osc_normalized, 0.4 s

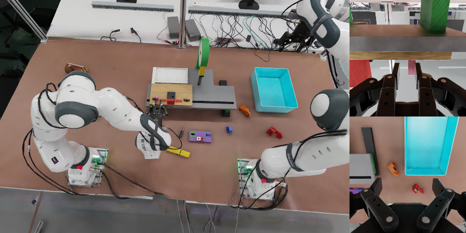R 549 -569 427, -8 -1 -100, 3 -100 0, 87. L 351 111 165, 100 2 0, -2 100 0, 25. Camera -163 -22 1113, 41 2 -91, 7 -100 1

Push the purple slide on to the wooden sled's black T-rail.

[0.000, 0.000, 0.000, 0.000, 0.000, 0.000, -1.00, 0.000, 0.000, 0.000, 0.000, 0.000, 0.000, 0.45]
